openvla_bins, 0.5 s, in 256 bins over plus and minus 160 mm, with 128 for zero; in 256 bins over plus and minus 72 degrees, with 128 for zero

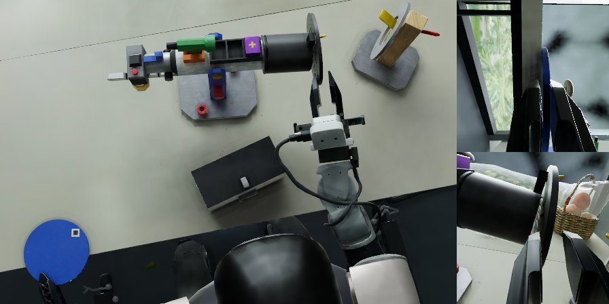R 149 -116 809, -13 -99 5, 96 -14 -24, 16. L -329 226 903, -45 -87 18, 0 -20 -98, 5. Camera 933, 0 -20 -98

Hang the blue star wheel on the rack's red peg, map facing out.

128 128 128 128 128 128 50 146 109 103 122 123 134 0
